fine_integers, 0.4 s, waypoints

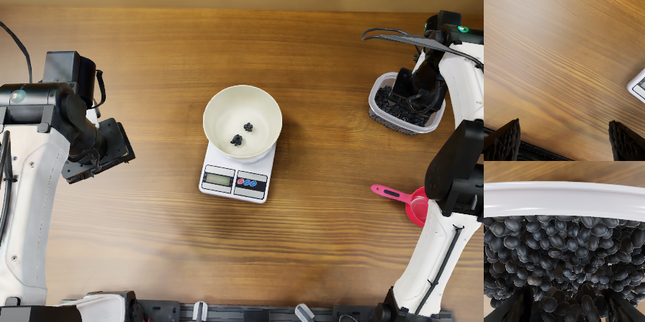R 463 -329 59, 3 -2 -100, -39 -92 0, 42. L 262 269 213, 6 3 -100, 44 -90 0, 60. Camera 53 28 862, 32 1 -95, 2 -100 0
46334,-32910,5891,30647,-6291,574,4238,26208,26908,21314,-30416,-6983,-1022,5988

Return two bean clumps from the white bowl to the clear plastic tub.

46362,-32833,5140,30636,-6545,304,4002,26200,26916,21312,-30415,-6981,-1022,6020
